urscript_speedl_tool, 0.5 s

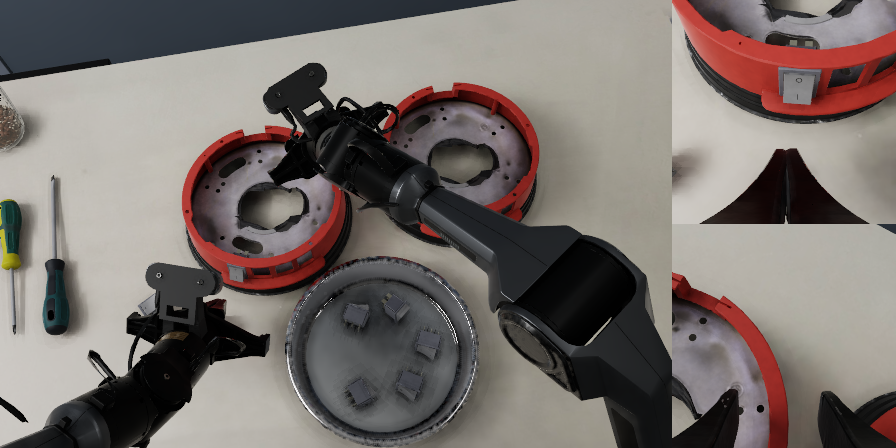R -57 748 477, -25 79 56, 84 -11 53, 43. L -179 781 255, 13 76 64, 98 -1 -18, 0. Camera 852, -4 90 43, 100 4 0

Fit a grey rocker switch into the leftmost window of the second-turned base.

speedl(in_tool([-0.030, 0.000, 0.038, 0.00, 0.00, 0.00]), a=5) # right
rq_move(144) # right
speedl(in_tool([0.000, 0.000, 0.000, 0.00, 0.00, 0.00]), a=5) # left
rq_move(255) # left
